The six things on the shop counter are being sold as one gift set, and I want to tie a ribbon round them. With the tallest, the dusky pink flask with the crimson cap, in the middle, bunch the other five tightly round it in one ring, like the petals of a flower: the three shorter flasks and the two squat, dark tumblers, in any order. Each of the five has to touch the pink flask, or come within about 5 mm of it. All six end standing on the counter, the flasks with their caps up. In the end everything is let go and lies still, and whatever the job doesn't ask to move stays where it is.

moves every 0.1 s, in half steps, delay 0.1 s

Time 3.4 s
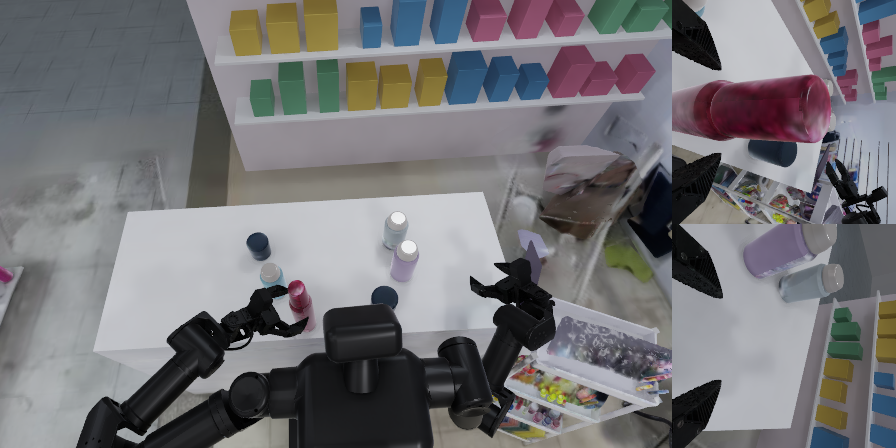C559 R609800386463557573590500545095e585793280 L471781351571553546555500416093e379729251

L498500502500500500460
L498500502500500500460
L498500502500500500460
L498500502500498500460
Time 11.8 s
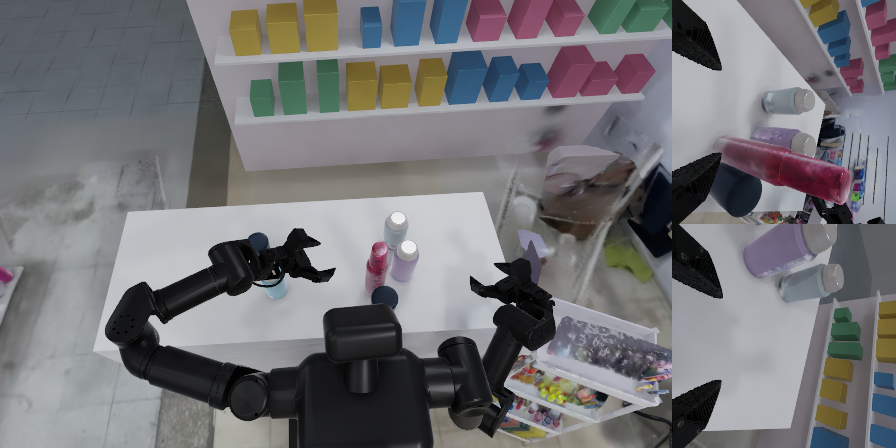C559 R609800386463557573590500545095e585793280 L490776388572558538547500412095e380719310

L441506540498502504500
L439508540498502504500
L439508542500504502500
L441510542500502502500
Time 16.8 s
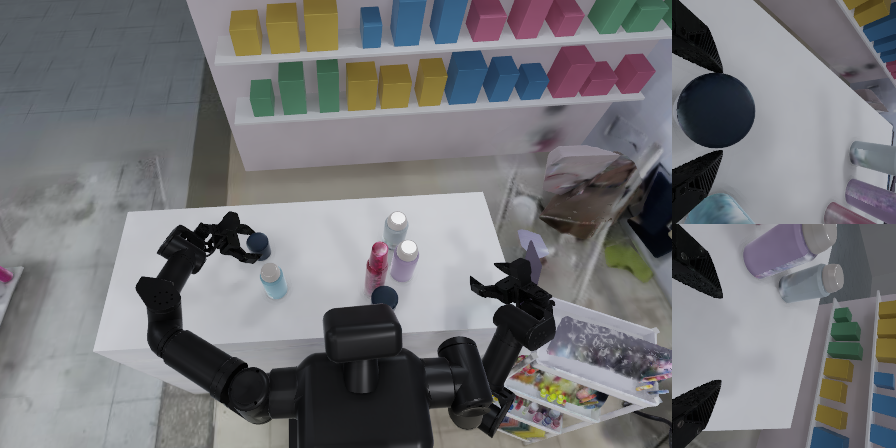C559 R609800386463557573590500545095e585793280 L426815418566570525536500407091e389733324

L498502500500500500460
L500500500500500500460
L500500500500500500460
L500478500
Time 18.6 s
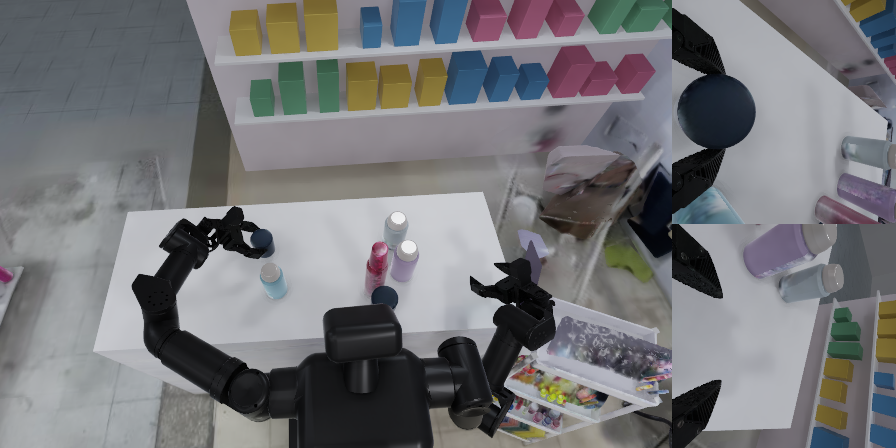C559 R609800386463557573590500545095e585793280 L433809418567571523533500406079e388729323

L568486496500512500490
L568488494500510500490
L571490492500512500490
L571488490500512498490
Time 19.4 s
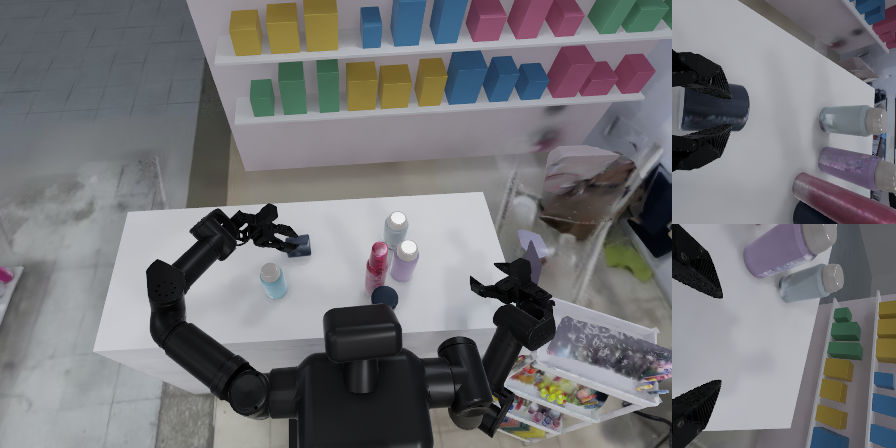C559 R609800386463557573590500545095e585793280 L459805415570570514519501402034e392726329

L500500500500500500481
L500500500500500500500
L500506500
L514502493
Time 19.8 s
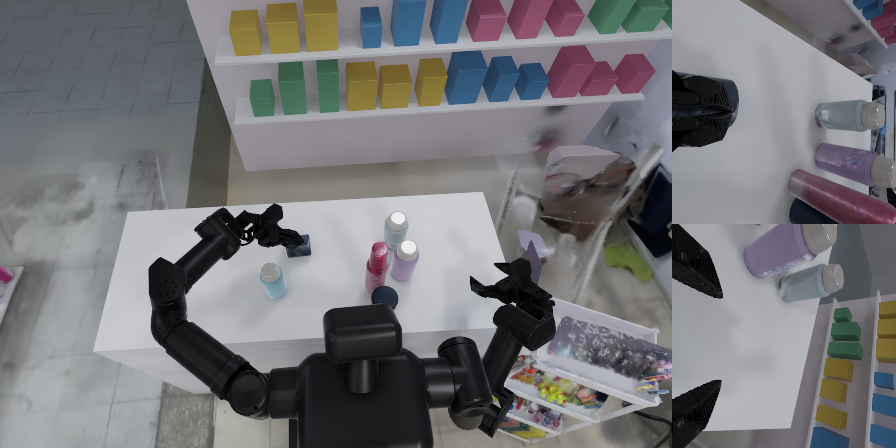C559 R609800386463557573590500545095e585793280 L464804413570570512516501401000e393726330

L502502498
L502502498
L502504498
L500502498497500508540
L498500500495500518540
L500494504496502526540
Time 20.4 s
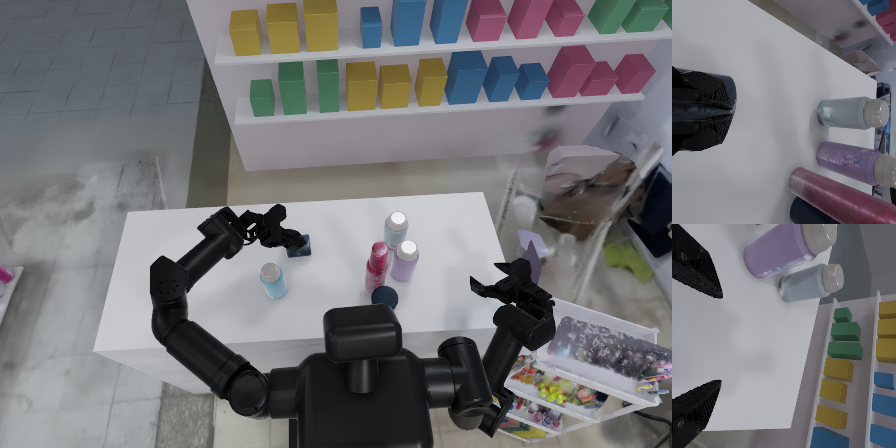C559 R609800386463557573590500545095e585793280 L465804413569572511516500401007e393725330

L500492506496504530540
L500492506496504532540
L500492506496502534540
L498494506496502536532
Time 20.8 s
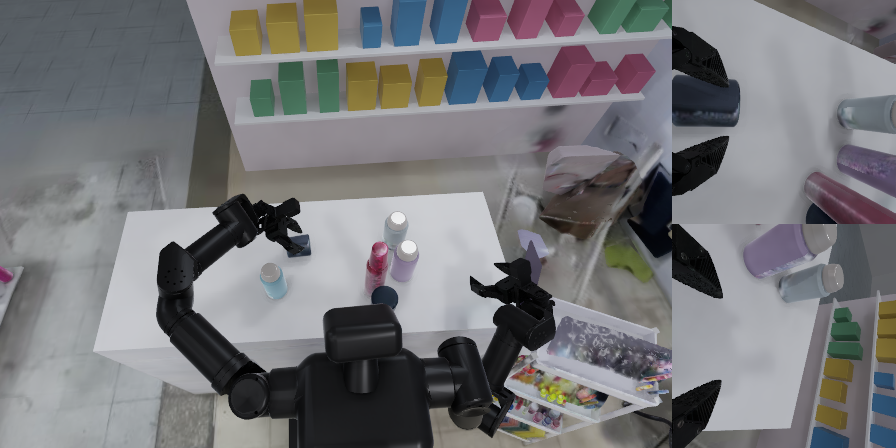C559 R609800386463557573590500545095e585793280 L464804414552585508516499401063e398718335

L497494508496502536519
L495498510496502536509
L493502512496502536500
L493510510496502536500
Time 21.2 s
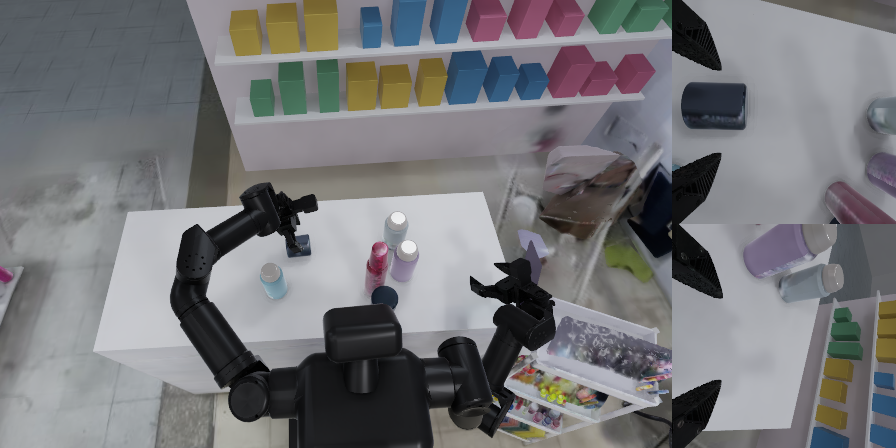C559 R609800386463557573590500545095e585793280 L463803415526597504515500401095e411710343

L494514508496502536500
L496520504494502536500
L496520504496502534500
L496516504499500522500
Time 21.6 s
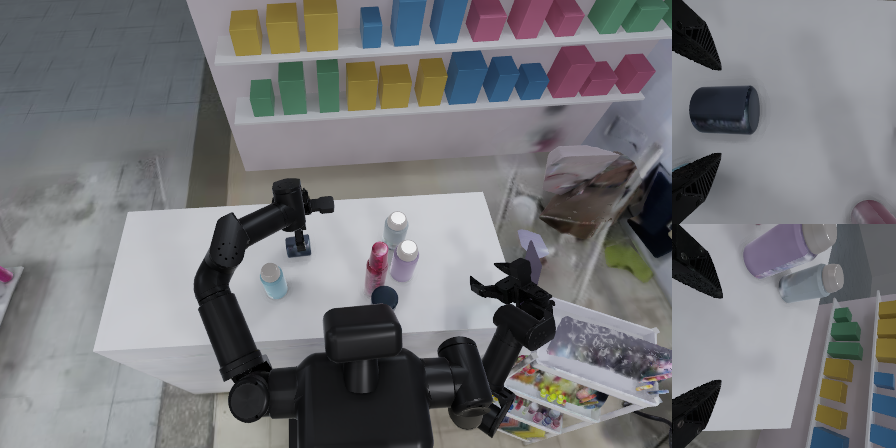C559 R609800386463557573590500545095e585793280 L462806417501600500513500401095e426708350

L496516500497500516500
L492514501497500516500
L498514500497500514500
L496512500499500512500
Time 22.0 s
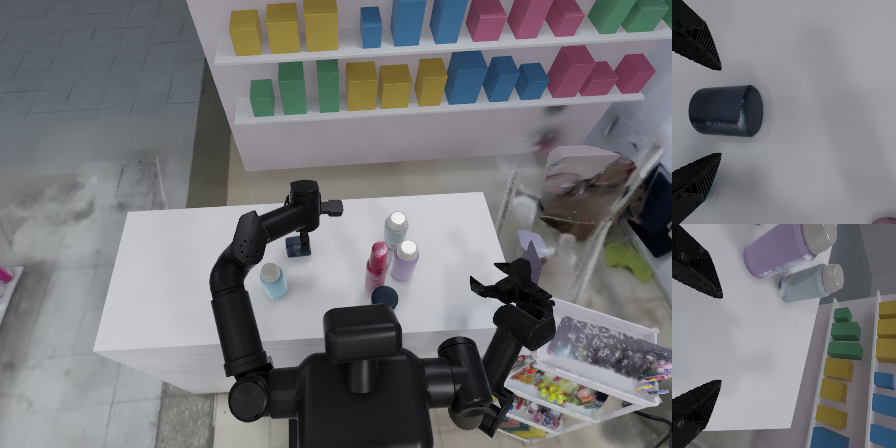C559 R609800386463557573590500545095e585793280 L462808417489599498513500401095e436709353

L496512500499500512500e518522507
L496512500497500512500e520526507
L504516496497500508500
L500508498
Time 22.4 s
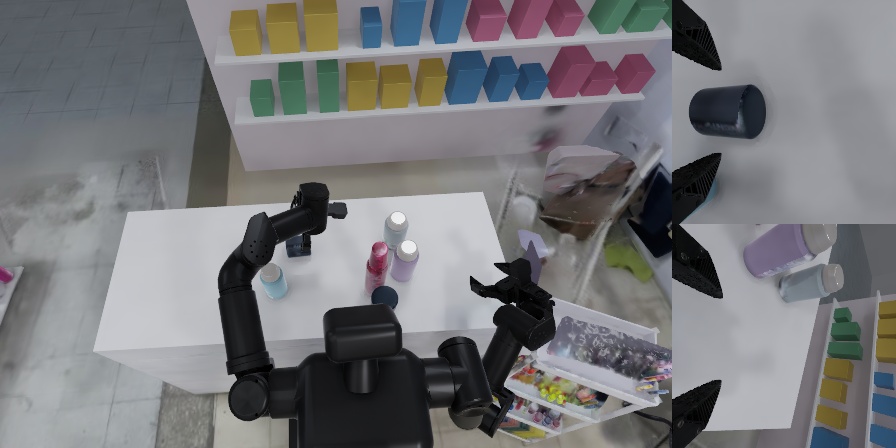C559 R609800386463557573590500545095e585793280 L461810417481598497513500401095e440712354

L496504500
L496502500
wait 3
L496524500
L496546500
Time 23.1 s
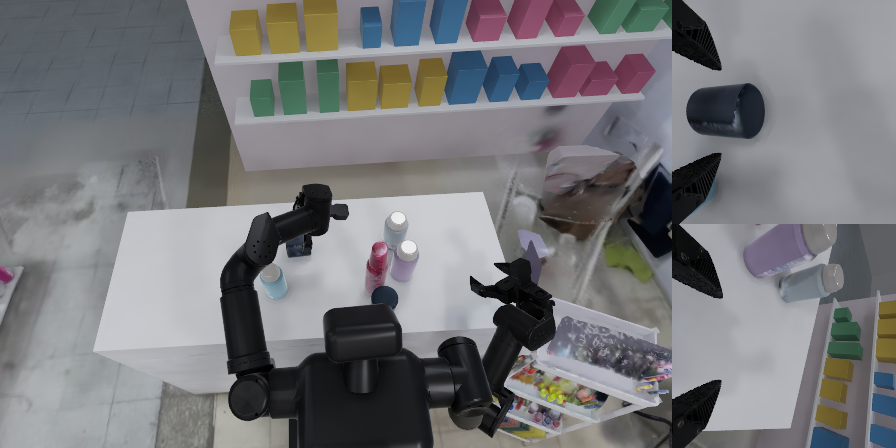C559 R609800386463557573590500545095e585793280 L461811417479598498513500401095e441714354

L498554496
L500548496
L500538498
L500530500e498534500
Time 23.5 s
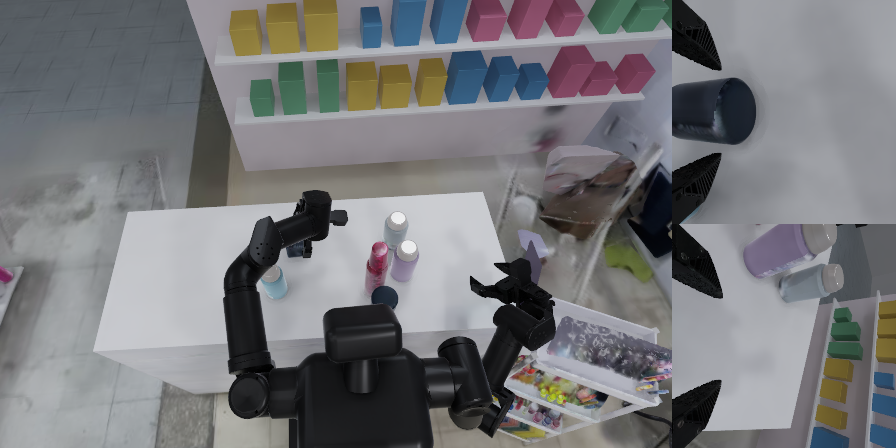C559 R609800386463557573590500545095e585793280 L461821417479598497513500401095e442719355

L502516500500502500460e496526500
L504510494498500498460
L502502498498500500460
L502500498498500500460
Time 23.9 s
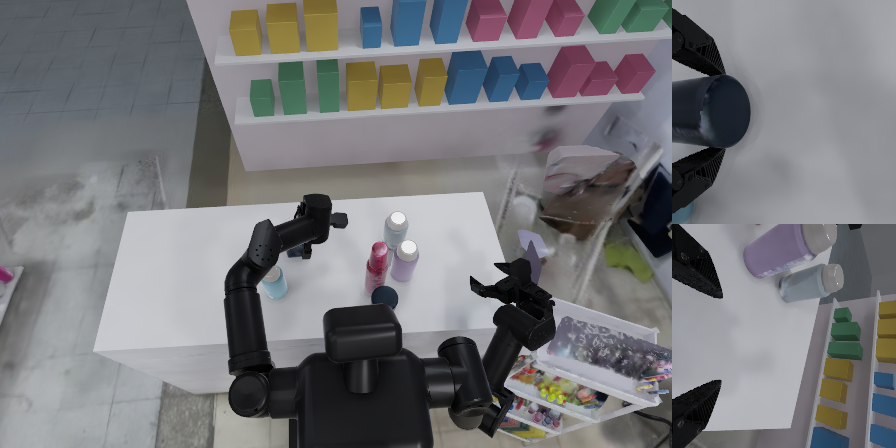C559 R609800386463557573590500545095e585793280 L461823417479598498512500401079e441723355

L502500500500500500460
L502500500500500500460
L502480500
L502460500
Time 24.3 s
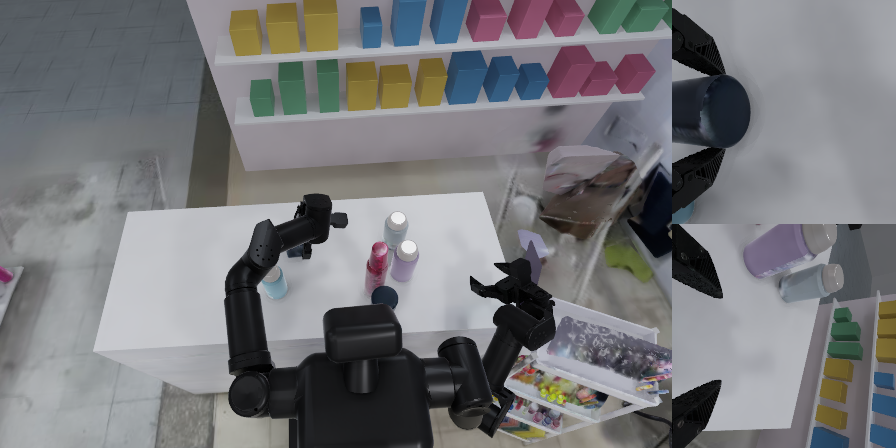C559 R609800386463557573590500545095e585793280 L461823417479598497512499401079e441723355

L498442504
L496436504
L498458504
L500484504e490498499
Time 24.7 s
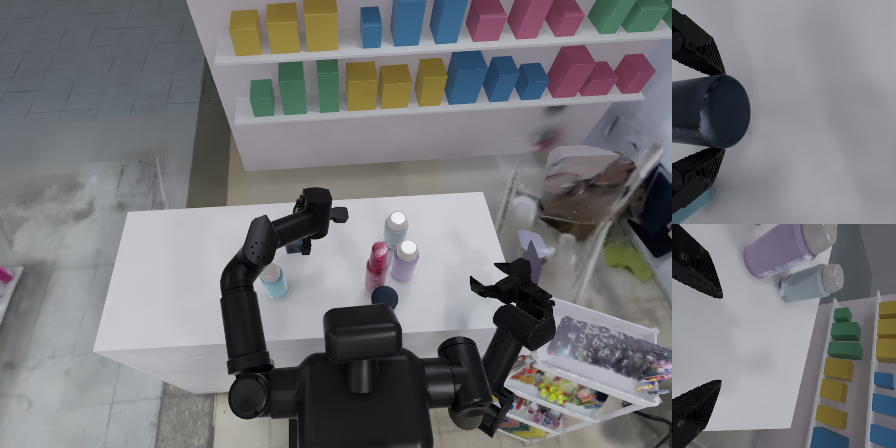C559 R609800386463557573590500545095e585793280 L461813417479598497512500401079e440717354

Le492506499
hold
hold
hold
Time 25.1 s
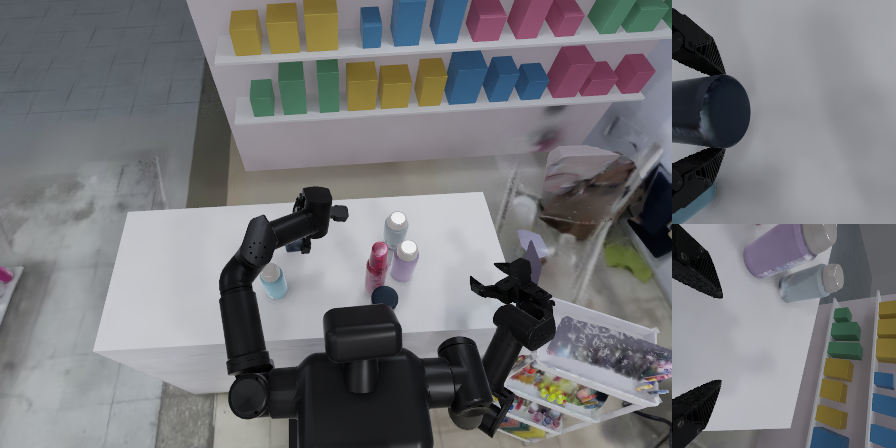C559 R609800386463557573590500545095e585793280 L461813417479598497512500401079e439717354

hold
hold
L511496491503498490490
L521496477503496482490
L534494464502496474490
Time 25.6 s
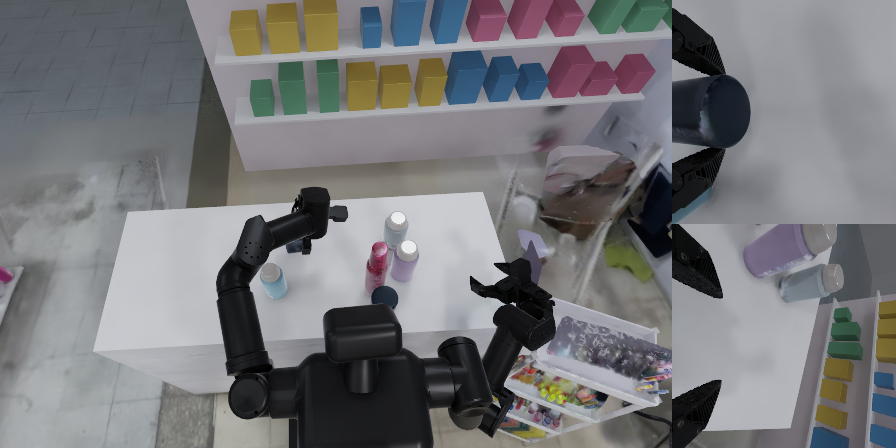C559 R609800386463557573590500545095e585793280 L462812416483599498513500401079e436717353

L543494459504496470490
L547492453504494466490
L549492447504494464490
L549492447506494464490
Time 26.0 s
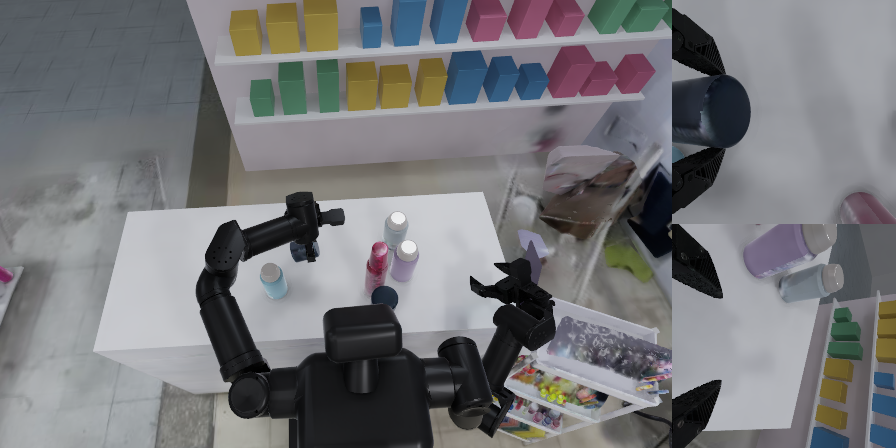C559 R609800386463557573590500545095e585793280 L471811407505600501518501402079e422718349

L552494445504494464490
L552494445504494464490
L550494445506492464490
L550494445506494464490
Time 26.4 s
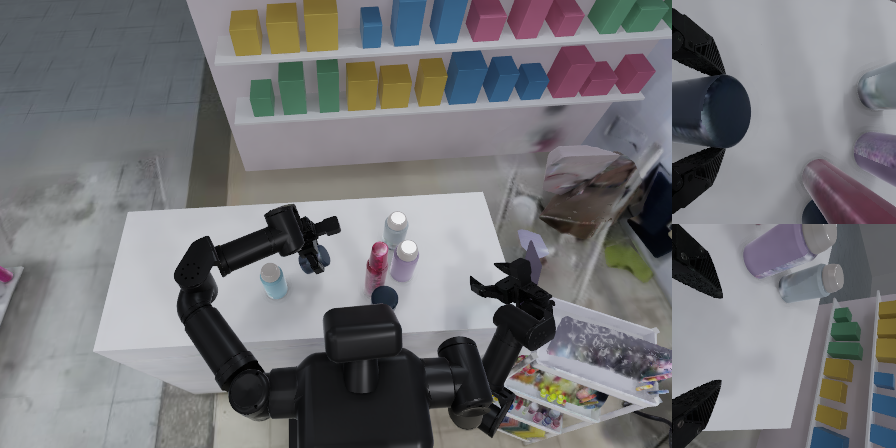C559 R609800386463557573590500545095e585793280 L481809397530595508523501403079e407726341

L550494445506494464490
L547496447508494464490
L547498447508494464490
L545502447508494466490
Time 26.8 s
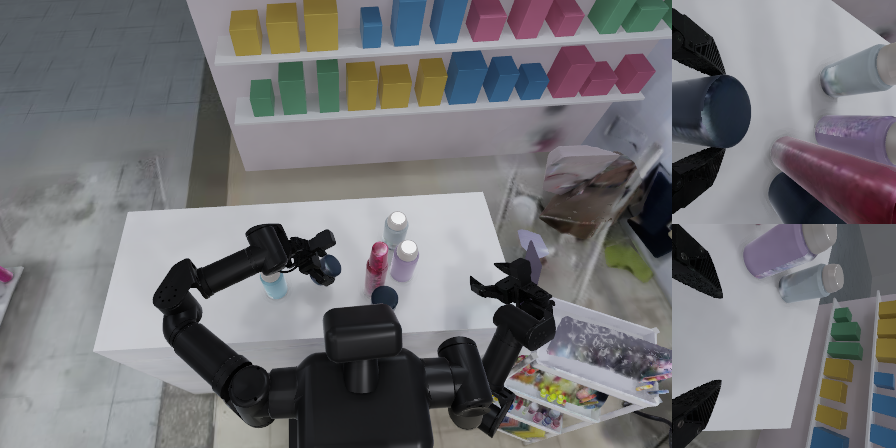C559 R609800386463557573590500545095e585793280 L491807388553584516528501404079e395735330

L541504447508494466490
L541504447508496466490
L539508450508496466490
L537510452506496466490
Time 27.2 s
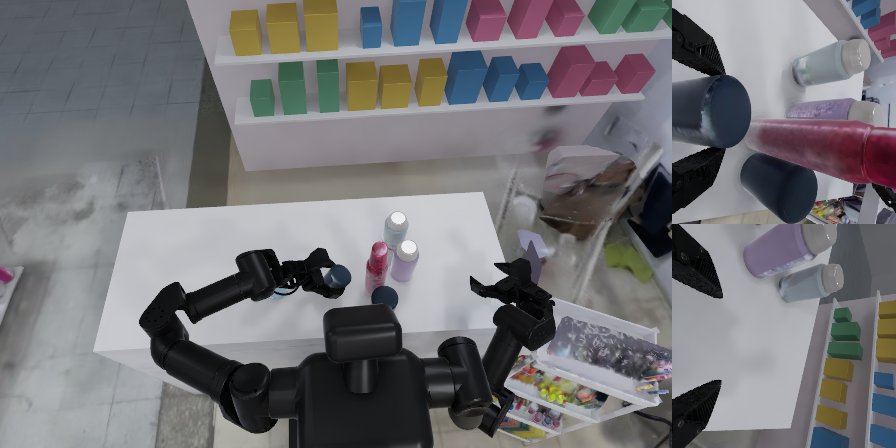C559 R609800386463557573590500545095e585793280 L500806380571566525532502405079e387742318

L533514452506496466490
L520512467503498480490
L518514469501500482490
L523502477508498476490
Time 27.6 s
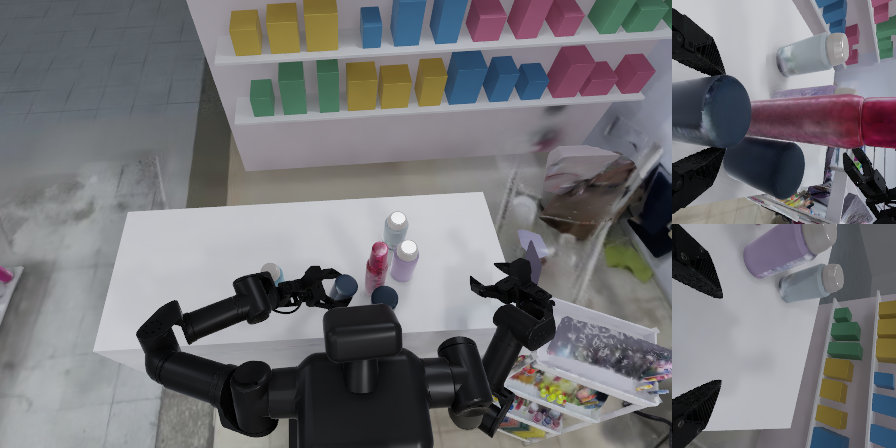C559 R609800386463557573590500545095e585793280 L505808373580552529534500406079e384747309

L518516471503498480490
L516514475503498484490
L513508483503498486490
L513506485501500488490
